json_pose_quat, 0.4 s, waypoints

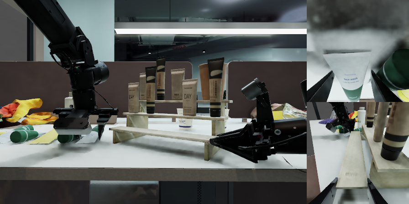R 317 -134 39, 54 83 -17, 84 -55 -1, 49. L 472 188 16, 34 1 -94, 0 100 1, 56. Camera -38 -5 116, 100 2 0, 2 -100 0
{"right": {"position": [0.317, -0.134, 0.039], "rotation": [0.310, -0.673, -0.361, -0.566], "gripper": 0.049}, "left": {"position": [0.472, 0.188, 0.016], "rotation": [0.174, 0.000, 0.985, 0.004], "gripper": 0.056}}

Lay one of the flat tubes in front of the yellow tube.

{"right": {"rotation": [0.311, -0.673, -0.361, -0.566], "gripper": 0.042}, "left": {"position": [0.471, 0.172, 0.078], "rotation": [0.234, -0.180, 0.953, -0.072]}}
